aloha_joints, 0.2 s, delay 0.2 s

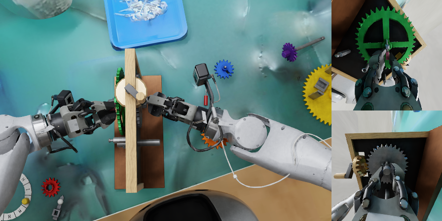R joints -67 -56 30 -78 32 -30 9, 410 -13 125, 62 78 -1, 0 -1 -100, 20. L joints 46 -56 -27 -56 -65 12 -64, 416 86 145, 6 -97 -22, 69 -12 72, 8. Camera 233 5 946, 17 -5 -98, -30 -96 0
[0.802, -0.969, -0.479, -0.985, -1.128, 0.212, -1.116, 0.06, -1.177, -0.979, 0.525, -1.359, 0.565, -0.517, 0.149, 0.16]

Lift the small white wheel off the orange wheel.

[0.801, -0.969, -0.480, -0.980, -1.127, 0.212, -1.119, 0.19, -1.179, -0.978, 0.524, -1.355, 0.566, -0.523, 0.150, 0.29]
